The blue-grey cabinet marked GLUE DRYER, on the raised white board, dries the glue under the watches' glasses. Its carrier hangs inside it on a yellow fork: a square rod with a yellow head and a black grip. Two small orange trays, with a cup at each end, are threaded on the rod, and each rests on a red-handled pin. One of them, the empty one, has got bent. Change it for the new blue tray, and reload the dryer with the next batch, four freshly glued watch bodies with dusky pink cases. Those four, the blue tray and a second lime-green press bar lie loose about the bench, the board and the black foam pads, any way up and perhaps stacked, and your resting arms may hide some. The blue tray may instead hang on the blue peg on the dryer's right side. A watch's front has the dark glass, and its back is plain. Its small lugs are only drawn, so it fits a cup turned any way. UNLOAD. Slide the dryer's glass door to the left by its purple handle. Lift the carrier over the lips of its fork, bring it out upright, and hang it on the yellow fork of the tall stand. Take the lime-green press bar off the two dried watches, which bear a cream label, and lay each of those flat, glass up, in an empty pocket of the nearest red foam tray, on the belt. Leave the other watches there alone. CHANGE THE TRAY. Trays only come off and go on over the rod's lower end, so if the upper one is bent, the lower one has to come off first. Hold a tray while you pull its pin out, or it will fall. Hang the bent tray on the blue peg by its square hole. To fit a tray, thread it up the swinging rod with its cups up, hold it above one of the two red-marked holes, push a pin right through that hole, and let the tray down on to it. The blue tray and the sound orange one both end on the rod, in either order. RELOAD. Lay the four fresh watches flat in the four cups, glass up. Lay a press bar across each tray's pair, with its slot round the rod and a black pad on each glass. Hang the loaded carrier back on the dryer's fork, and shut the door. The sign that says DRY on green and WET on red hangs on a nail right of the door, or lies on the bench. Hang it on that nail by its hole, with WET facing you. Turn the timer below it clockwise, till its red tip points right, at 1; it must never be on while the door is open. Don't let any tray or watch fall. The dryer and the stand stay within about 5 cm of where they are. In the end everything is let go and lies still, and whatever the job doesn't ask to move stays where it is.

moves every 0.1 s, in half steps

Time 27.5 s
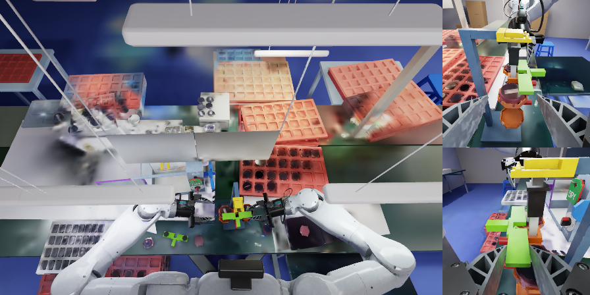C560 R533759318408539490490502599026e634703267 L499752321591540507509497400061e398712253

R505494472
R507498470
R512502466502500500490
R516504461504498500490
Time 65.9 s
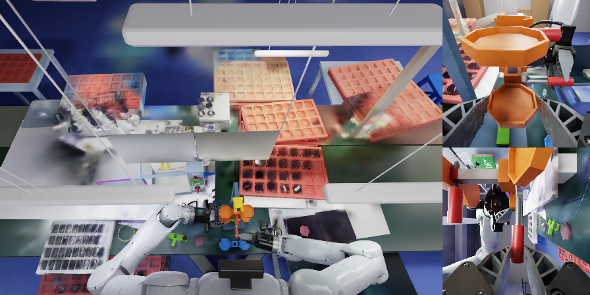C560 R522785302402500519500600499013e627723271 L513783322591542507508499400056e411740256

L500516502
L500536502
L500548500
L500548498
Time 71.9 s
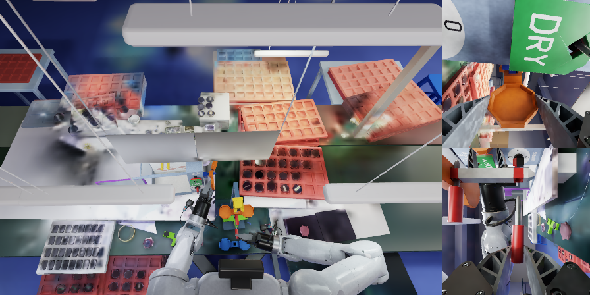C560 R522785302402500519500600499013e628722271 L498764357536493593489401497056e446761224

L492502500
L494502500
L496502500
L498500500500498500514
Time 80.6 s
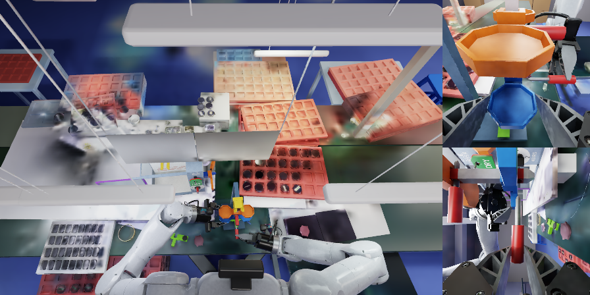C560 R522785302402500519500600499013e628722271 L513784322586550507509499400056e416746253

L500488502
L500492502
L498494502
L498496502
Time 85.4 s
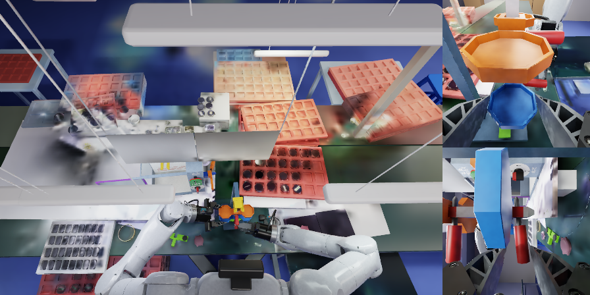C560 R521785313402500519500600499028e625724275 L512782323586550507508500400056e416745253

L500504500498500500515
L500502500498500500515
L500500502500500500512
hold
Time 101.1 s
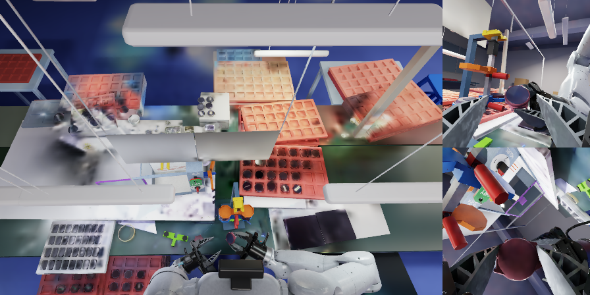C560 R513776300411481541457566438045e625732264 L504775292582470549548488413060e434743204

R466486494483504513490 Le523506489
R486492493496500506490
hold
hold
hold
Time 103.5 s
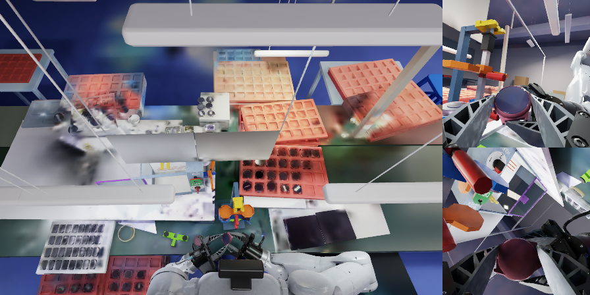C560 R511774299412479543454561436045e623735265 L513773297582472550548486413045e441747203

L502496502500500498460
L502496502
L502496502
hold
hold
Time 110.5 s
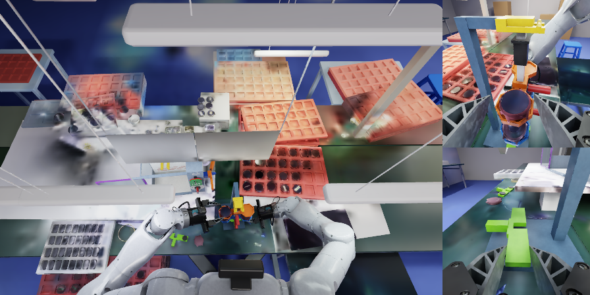C560 R533813328408537490489501599026e612732287 L508758322587540529530502405054e406733241

R512442451502502498490 L461476486500500502507
R514442423 L461516480498496504500
R514438411500504498490 L459552474498494506500
R514438415 L456584462492492508500
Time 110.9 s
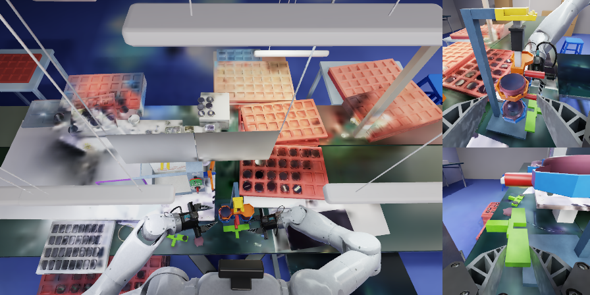C560 R534802314408539491490500600026e625721277 L500760318586542530532503405060e405728233

R514438423 L450598462492490510500
R510440448502504500490 L446608458492488510500
R510440466 L444614455490488510500
R507440484502504498490 L442616455490486510500
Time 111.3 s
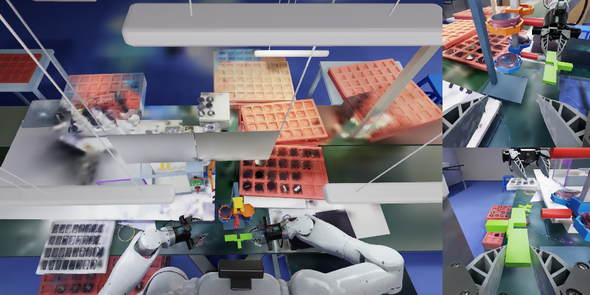C560 R536789301408539493492501600026e633712264 L488784310579551535539502408060e408726220

R506444492 L442616455492486510500
R504452502 L442616453492488510500
R502460508 L442614455489488512500
R499470514 L457586466492490508500
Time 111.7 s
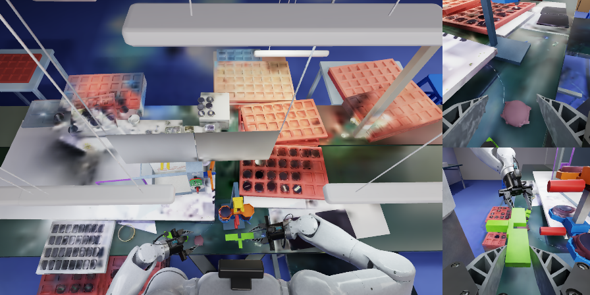C560 R536781301409540493493500600026e635708260 L476806301572558538546501411060e411726215

R497476518 L471560475496494504500
R497484526502502500490 L486530489
R493486532 L496510498
R490490544
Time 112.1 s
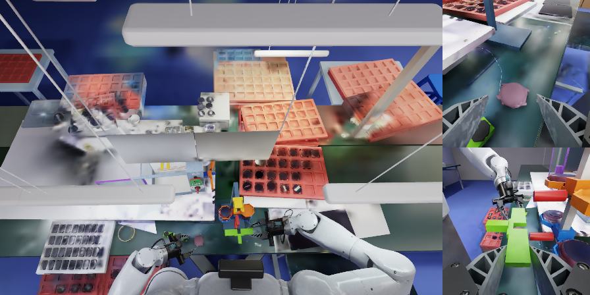C560 R535778306409540495494500600026e635708261 L474812299570560538548500412060e412727214

R488490553502500498490
R488490553
R488490549
R493494530
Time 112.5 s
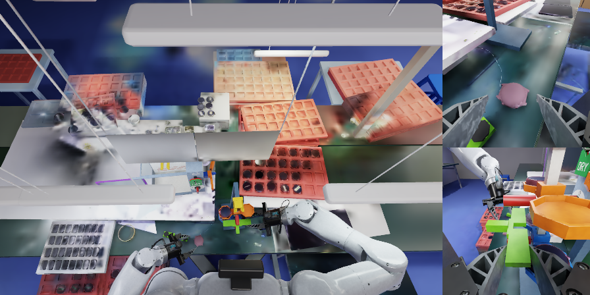C560 R533777315409541495494500600026e633709267 L474812299570560538548500412060e412727214

R497494512
R500496504
R500496504
R500496504
R500496504
hold
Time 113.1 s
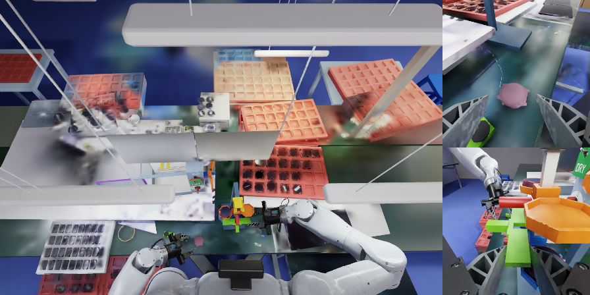C560 R533777316409541495494499600026e632710268 L474812299570560538548500412060e412727214

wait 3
R498500508500502502490 L514514509
R495498518 L525530515500498502500
R497500522 L527532515
R497502522 L525528513
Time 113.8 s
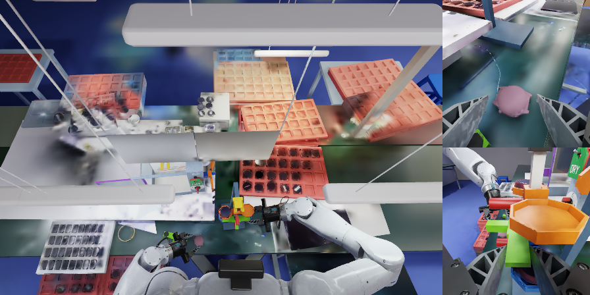C560 R532776319409540496495499600026e632710270 L478816301570560539548501413060e414732216

R499502520 L518524511
R497500518 L514520509
R499500514 L508512506
R499500512 L504508504
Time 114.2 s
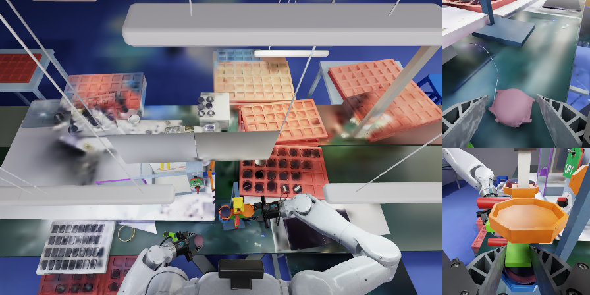C560 R532777323409540496495499600026e631711272 L481820303570560539548501413060e416736217

R500504508 L500506502498500500460
R498506506502500498490 L500504500498500500460
R498504502 L500500500500500500460
R500504500500500496490 L498500500500500500460
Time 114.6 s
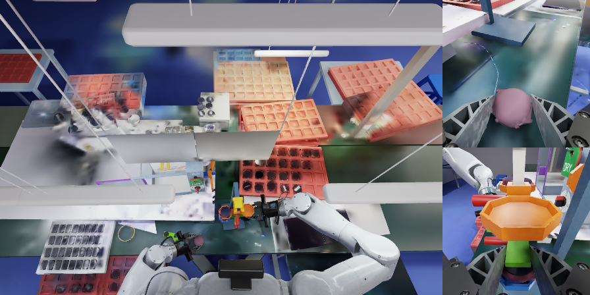C560 R532777324409541496495499600026e630711273 L481821303570560539548500412045e416737218

R500504498500500496514 L498500500500500500460
R498500498502500500514 L498502500500500500460
R500500498500500500511
R502504498
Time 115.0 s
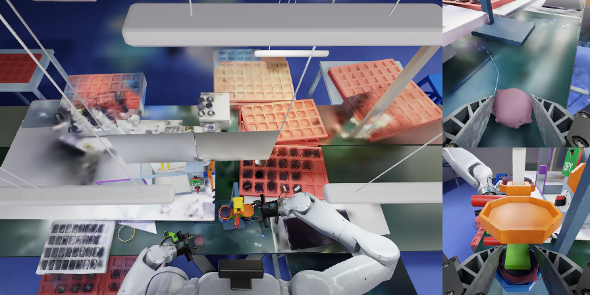C560 R532777324409542496495499600038e630711273 L481821303570560539548500412045e416736218

R502504498
hold
R522494501 L502470500496500498490
R544486502 L504440498492500498490
R544486508 L526438497473498483490
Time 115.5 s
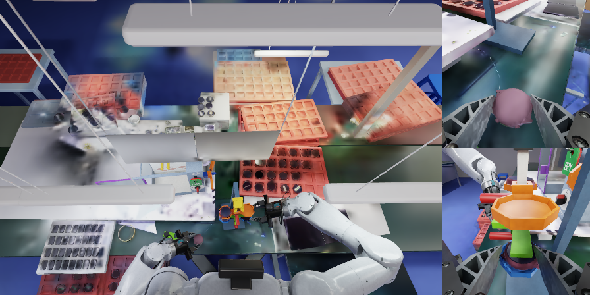C560 R537776323409542495494499600038e631710271 L482814303571561535550491414045e414735218

R534488508 L544456492449494468490
R524490501502502502523 L552460500442492463490
R520490499502504504523 L554460502438492461490
R511496488502508508512 L558458503436490459490
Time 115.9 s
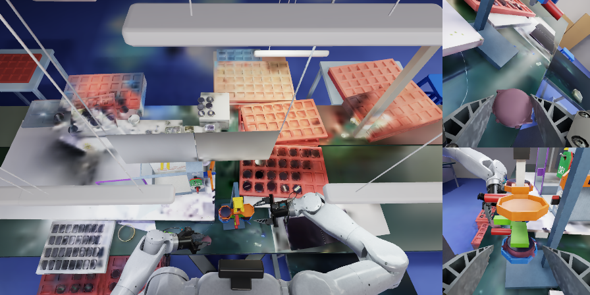C560 R541774324408540498497497600060e633708267 L493806301585550514545441433045e416741225

R503500478504510510500 L558458503436490459490
R498506462503516516500 L558458501434490457490
R496508454503520520500 L558460501434490457490
R493514432503526526500 L558460501434490457490
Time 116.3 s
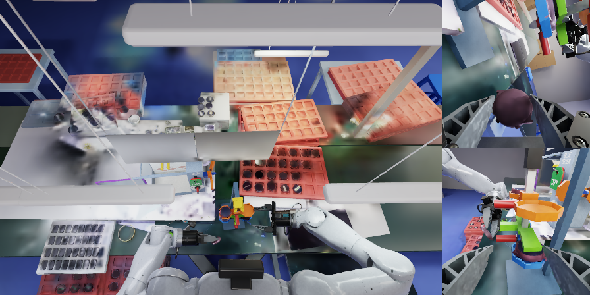C560 R540774317404527512511492599060e635708260 L504797300597525501525406477045e422750231

R492514420507532532500 L558460501434488457490e517522527
R491518399504536540500 L558460501432488457490e482494543
R489520391504540544500 L555468488430494461490
R486520405500532536500 L557468487428494459490
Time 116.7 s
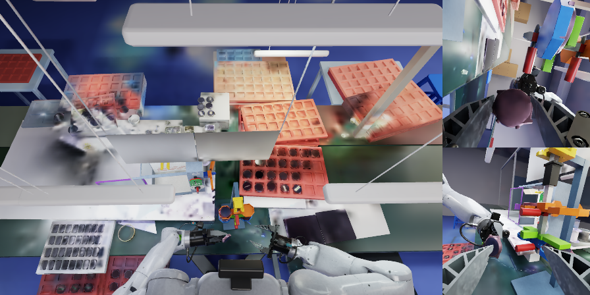C560 R539775301408498539539490592060e635712254 L516788301600494507492404527045e423752238

R485514423499524530500 L559468487428494459490e495500532
R490514456495512516500 L557470487430494461490e503504522
R499510480496504508500e495530440 L555468488432494461490
R502506492e494520450 L551470488442494463490
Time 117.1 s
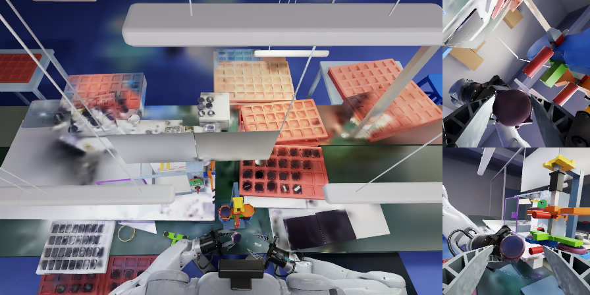C560 R537776294411489545546493588060e634719248 L526781300593471523464437569045e423753241

R504508492 L547470488451496468490
R502508492 L526482491475498483490e501502512
L512490493496502496490e495498514
R498502496 L502496500
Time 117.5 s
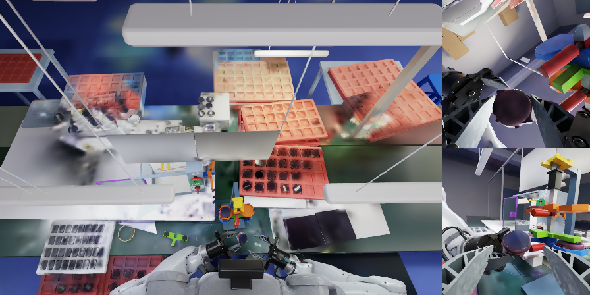C560 R537777294412489546547495588060e634720245 L531779299589466529457453577045e425754242

R498502496 L500496500
hold
hold
hold
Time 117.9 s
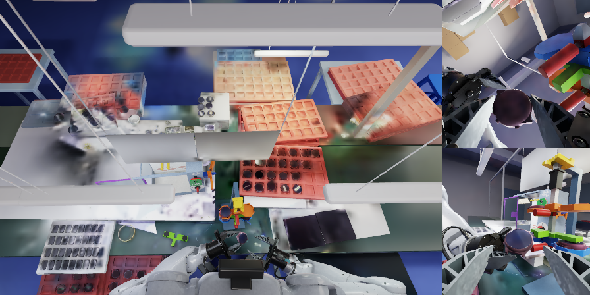C560 R537777293412489546547495588060e634720244 L531778299589466529457452577045e424754242

hold
hold
hold
R481498511
R461496520500498502500
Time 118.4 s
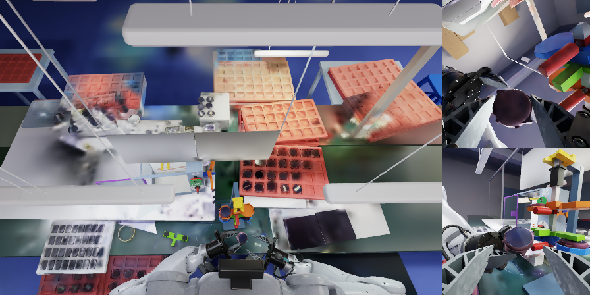C560 R535778294412490546547495588060e633721244 L531778299589466529457453577045e424754242

R457490522
R463490520
R471492517
R475492513
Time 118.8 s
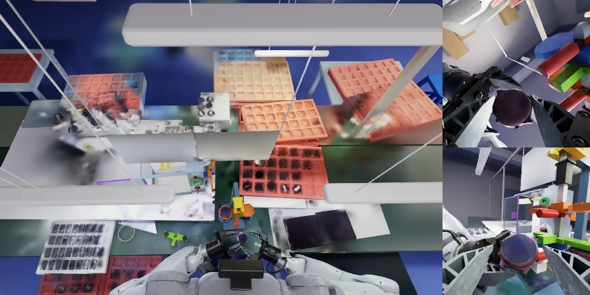C560 R529777298412489546546496589060e631726245 L531778299589466529457453577045e424754242

R484494509
R490496506
R494498504502500502460e496508492
R496498502502500502460e496508490
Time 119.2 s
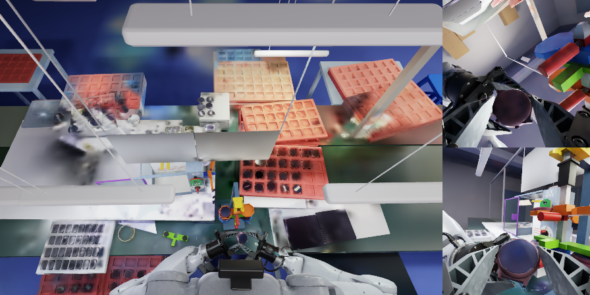C560 R527776299412488545546495589046e631727245 L531778299589466529457453577045e424754242

R500500500498502500460
R500500500498500500460
R500500500500500500460
R500500500500500500460
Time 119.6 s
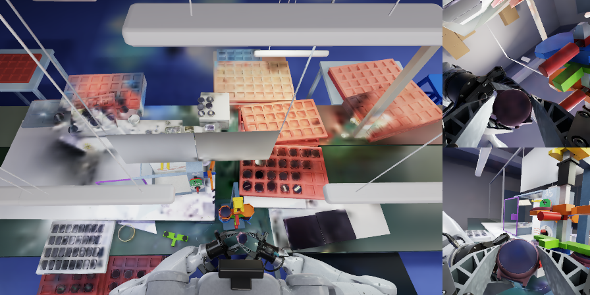C560 R527776299412488545546495589044e631728245 L531778299590466529457453577045e424754242

hold
L500500500500500500514
L500500500500500500513
L472510491500500500510
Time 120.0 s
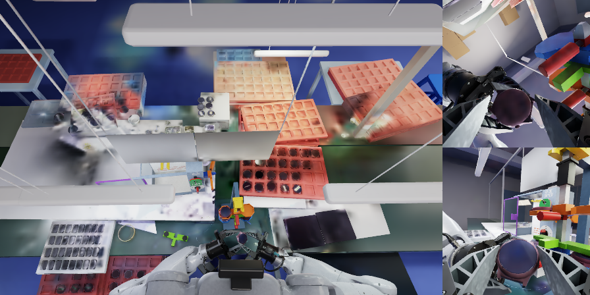C560 R527776299412488546546496588044e631728245 L530778299589465528457453577056e424753243

L447520482
L447530486e467472525
L461524486
L480512493
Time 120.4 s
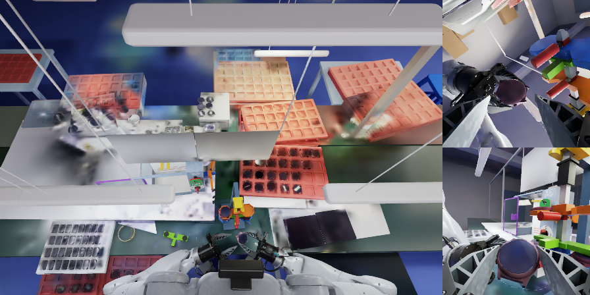C560 R527776299412488546546496589044e631728245 L521781296589465529456453577056e419749246

L492508496
hold
hold
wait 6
R527464515491490478490 L468514499517504527475
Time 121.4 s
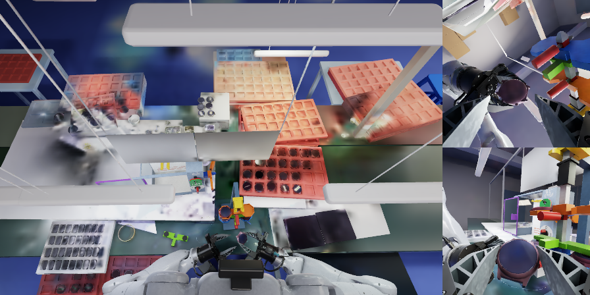C560 R527776299412488545546496589044e631728245 L521782296589466529457453577056e419749247

R555426530484480457490 L436528497534508556475
R568406539490478454490 L416528502541510566487
R566418537492480458490 L418524498541512564500
R550436540494484464490 L418524496539512564500
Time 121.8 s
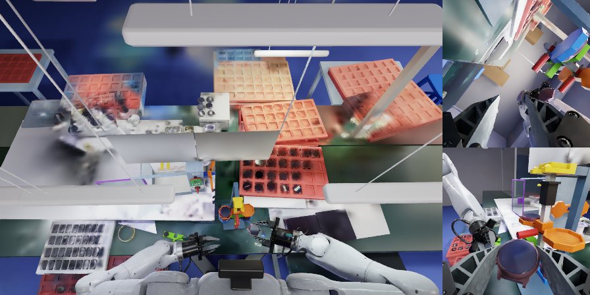C560 R538761306407523530530497595044e637695246 L504790295598507517496419558032e404727248

R538448548495486468490 L418526496539512564500
R519468561495486472490 L418526494539514564500
R509486576497488472490 L420524494539514564500
R499492568499490482490 L420524494539512564500
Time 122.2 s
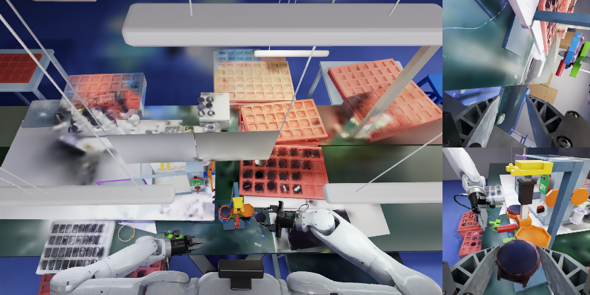C560 R543757317412544519520498598044e637694246 L487797295586548517542414530032e397705250

R494492552501492488490 L420524492539512564500
R493494530 L422524488537512564500
R493492514 L422526488537512564500
L424526489535512562500
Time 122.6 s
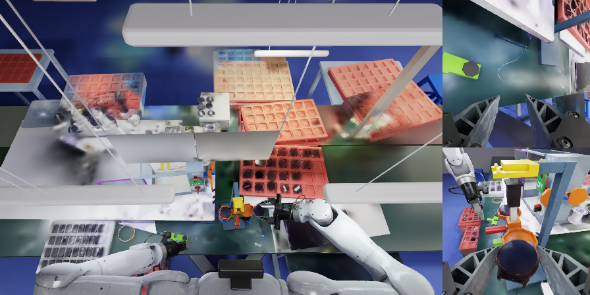C560 R542756322414548517518497598044e637702249 L471802295561574529576436505032e397688252

L424524489535512562500
L426524489537512562500
L429526487535510560500
L443522485528508549500
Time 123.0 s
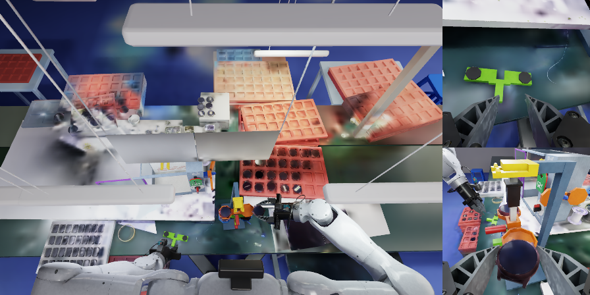C560 R542756322414548517518497598044e637702249 L451808295521583551597486482032e398686253

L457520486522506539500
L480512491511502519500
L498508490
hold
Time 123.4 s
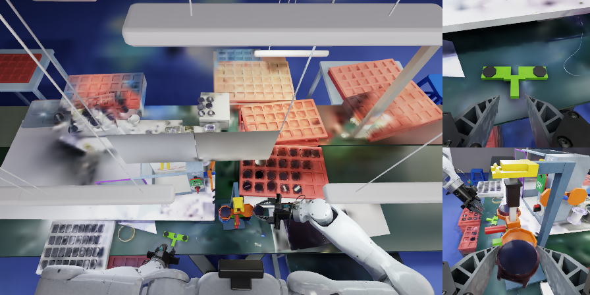C560 R542756322414548517518497598044e637702249 L447810293512582557598500480032e397690252

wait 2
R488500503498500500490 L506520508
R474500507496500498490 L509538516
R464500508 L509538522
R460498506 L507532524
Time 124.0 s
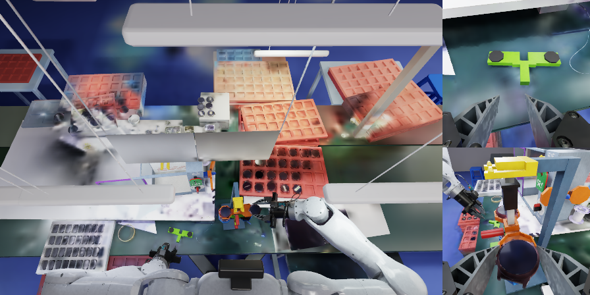C560 R539757324415550516518499598044e636707251 L448816295512582556598500480032e397697250

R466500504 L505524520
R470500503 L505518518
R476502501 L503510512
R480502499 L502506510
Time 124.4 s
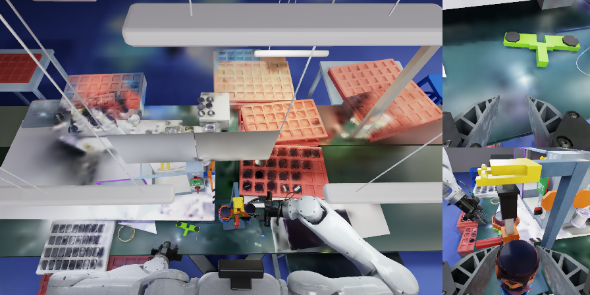C560 R533757325414549516518498598044e635713254 L449820297512582556598500480032e397703249

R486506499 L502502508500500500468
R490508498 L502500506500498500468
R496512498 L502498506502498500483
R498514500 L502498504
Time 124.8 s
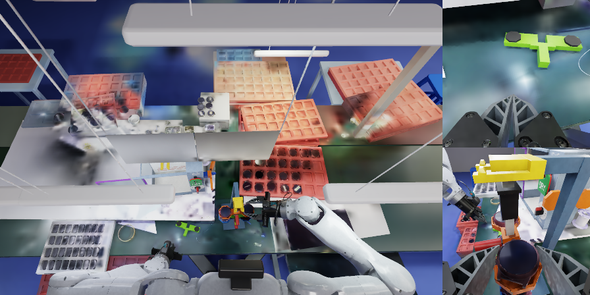C560 R531759325414549516517498598044e635714255 L449821298511582556598500481000e397704249

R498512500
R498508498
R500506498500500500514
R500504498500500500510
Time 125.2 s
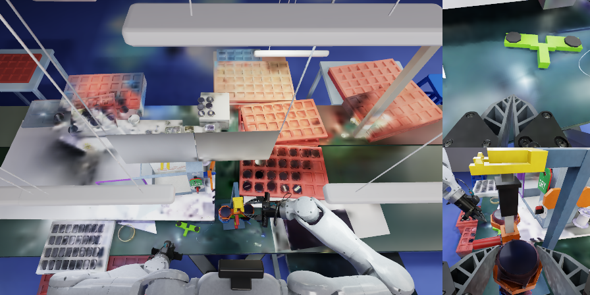C560 R531760325414549516517498598049e634715255 L449821298511582556598500481000e397704249

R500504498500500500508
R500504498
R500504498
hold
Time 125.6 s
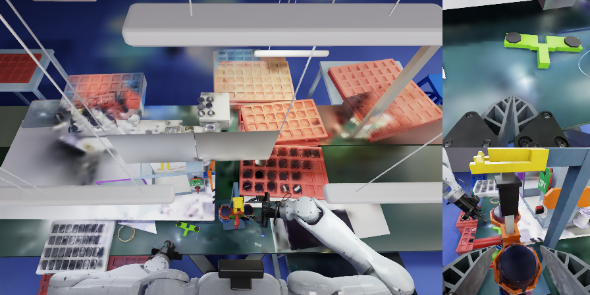C560 R531760325414549516517498598053e635714255 L449821298511582556598500481000e397704249

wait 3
R522480495 L533472520500508500531
R542460492 L566444537500514500531
R548460494 L564442541502510498521
R540468494 L545458530502508498500
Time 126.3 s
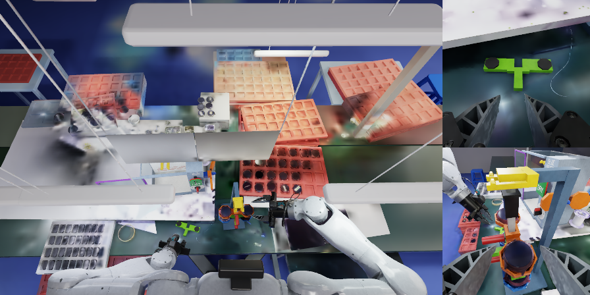C560 R537755324414548516517498598053e636707252 L459813303515582555597500475030e397703249

R522482497 L521480515
R508494500 L506492506
hold
hold
L502520508
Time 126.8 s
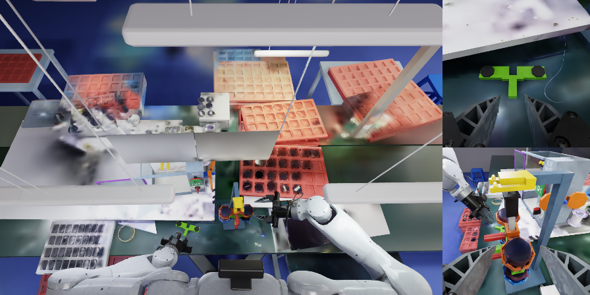C560 R540753323414549516518498598053e637703250 L461811305516582555596500473030e397704249

L503538518
L503540522
L503534520
L503528514
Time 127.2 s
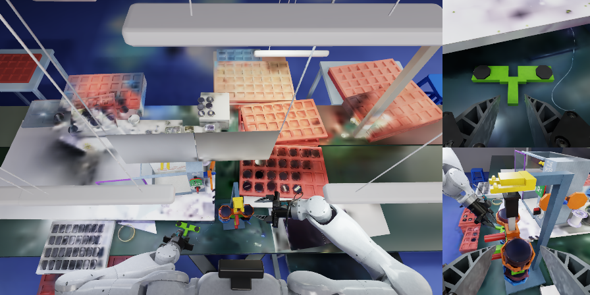C560 R540753323414549516518498598053e637703250 L462818309516582555596500473030e398712248

L503522512
L502514508
L500508506
L500506502500500502470
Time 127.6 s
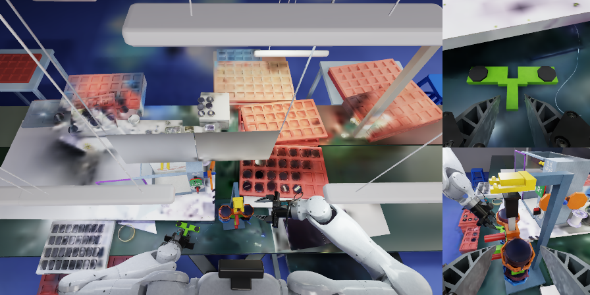C560 R540752323414549516517498598053e637703250 L463820310516582556596499473030e399715248

L498504500500500502470
L498502500500498500484
L498502500500500500487
L498502498498500500487
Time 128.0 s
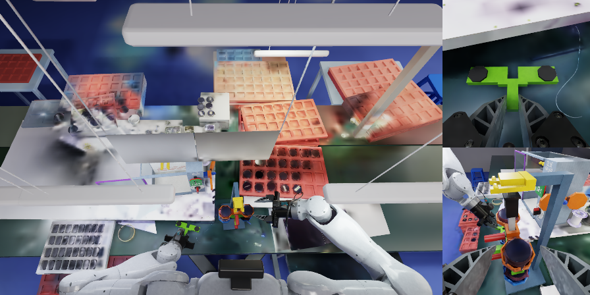C560 R540752323414549516517498598053e637703250 L463820311516582556596500473014e399716248

L498502498498500500487
hold
hold
R497508472507504522491 L500474498
R495518444514506547491 L502446496498500498490
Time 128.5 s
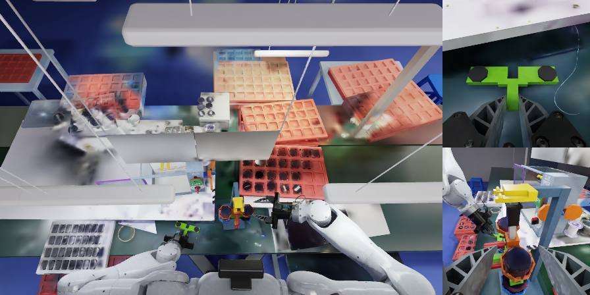C560 R538751321409535520519493598048e637701249 L463818310516583554596499473014e398713249

R504544420508506550495 L522442491497500478490
R504544422508508550500 L539452482494498462490
R499540426510508550500 L541456474490498456490
R495536426510508552500 L547454472488498449490
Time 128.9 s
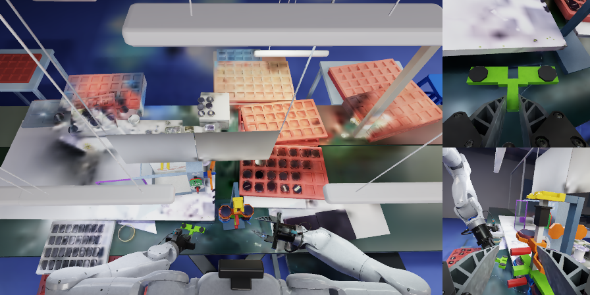C560 R539756306404496526527490596045e637705246 L472807306540577550592468476014e397701250

R495530442506506542500 L549450474486498445490
R494526456505504532500 L551448474485498443490
R497514478503504518500 L549442480485498441490
R498514490496504508500 L551436484485498437490
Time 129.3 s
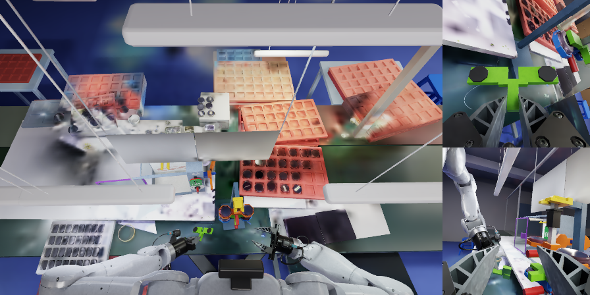C560 R538759299407477528530492595045e634718243 L484794301571556543568428483014e397696251

R498506494 L553434486485496437490
L557432489485496435490
L559430487485498433490
L559430489483496435490
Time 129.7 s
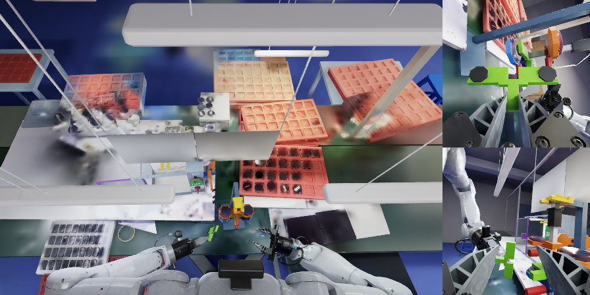C560 R538760299407476528531493595045e634718242 L496778298589521540526404494014e397703249

L559428489483496435490
Re497508484 L561426487485498433490
Re497508482 L559432489485496435490
L558434493483496435490e534602461
